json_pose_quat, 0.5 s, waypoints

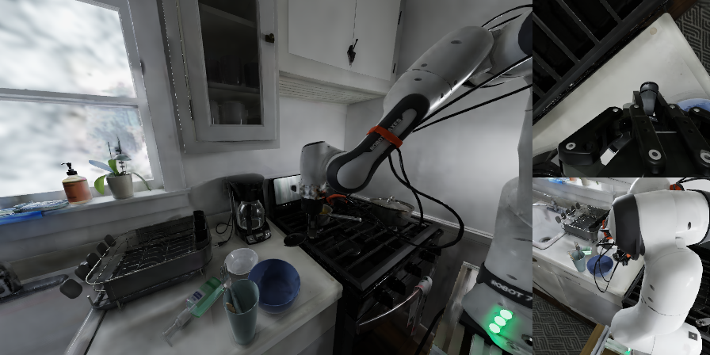R 397 288 146, 1 -3 -100, -73 68 -3, 20. Camera 48 671 495, 85 -48 -22, -50 -87 -3
{"arm": {"position": [0.397, 0.288, 0.146], "rotation": [0.000, 0.398, -0.917, 0.017], "gripper": 0.020}}

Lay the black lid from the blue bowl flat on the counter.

{"arm": {"position": [0.404, 0.277, 0.075], "rotation": [-0.041, 0.329, -0.943, -0.010], "gripper": 0.000}}
